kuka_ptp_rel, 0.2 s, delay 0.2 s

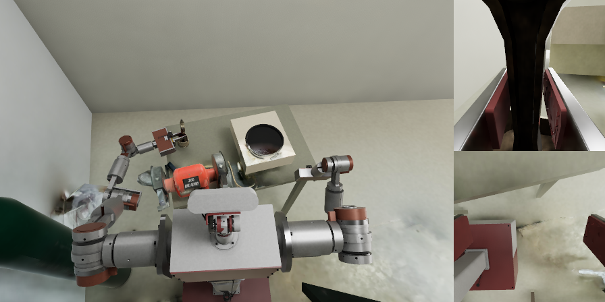R joints 113 -68 -82 -115 24 125 4, 380 -438 125, 24 0 -97, -3 -100 0, 84. L joints -125 -82 105 -42 -110 64 106, 685 197 142, 36 -93 -5, -93 -36 -2, 22. Camera -171 0 1359, 52 -3 -86, -6 -100 0

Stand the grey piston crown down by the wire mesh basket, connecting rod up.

L: PTP_REL {A1 2.87, A2 0.54, A3 0.77, A4 -0.14, A5 -7.01, A6 -3.25, A7 5.28}
L: GRIP(0.0)
